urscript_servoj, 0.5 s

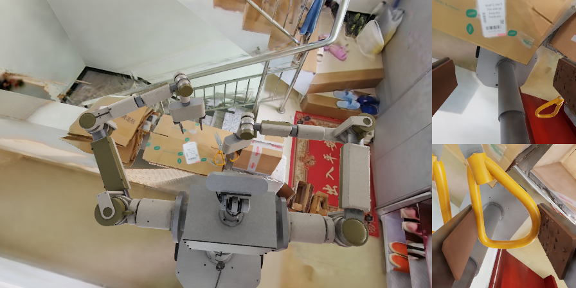R joints 9 84 -95 -77 -84 -124, 363 -12 300, -7 10 -99, 53 -84 -12, 49. L joints -17 61 -90 -115 96 -81, 449 199 375, -14 -10 -98, 29 -95 6, 84. Camera -161 49 1360, 48 2 -88, 9 -100 2
servoj([0.1643, 1.4593, -1.6611, -1.3384, -1.4739, -2.1604]) # right
rq_move(106) # right
servoj([-0.2966, 1.0723, -1.5759, -2.0062, 1.6831, -1.4108]) # left
rq_move(0) # left

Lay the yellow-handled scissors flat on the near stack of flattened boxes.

rq_move(237) # right
servoj([-0.2309, 1.3979, -1.3430, -2.0799, 1.6280, -1.6917]) # left
